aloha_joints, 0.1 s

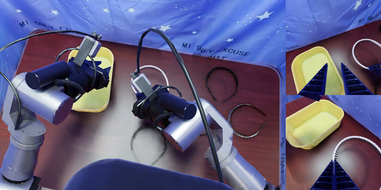R joints -33 -24 42 -104 -32 58 -88, 398 62 98, 42 60 -69, 82 -57 0, 3. L joints -11 16 -1 -128 21 83 91, 440 176 178, 69 -23 -68, -33 -95 -1, 33. Camera 141 -9 878, 31 7 -95, 21 -98 0
[-0.199, 0.287, -0.014, -2.242, 0.360, 1.443, 1.593, 0.32, -0.579, -0.419, 0.740, -1.820, -0.556, 1.012, -1.542, 0.03]

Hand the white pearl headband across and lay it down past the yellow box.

[-0.240, 0.334, -0.048, -2.191, 0.404, 1.449, 1.585, 0.31, -0.621, -0.452, 0.748, -1.793, -0.676, 0.990, -1.637, 0.00]
